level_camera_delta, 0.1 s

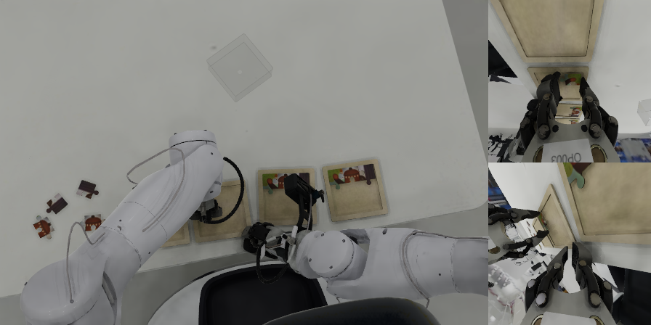R 6 1376 208, -63 71 32, 63 71 -32, 7. L -74 1373 272, 1 100 -3, -14 3 99, 34. Camera 1392, 0 97 24, 100 0 0

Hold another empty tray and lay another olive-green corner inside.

R500500500500500500501 L500500500500500500498
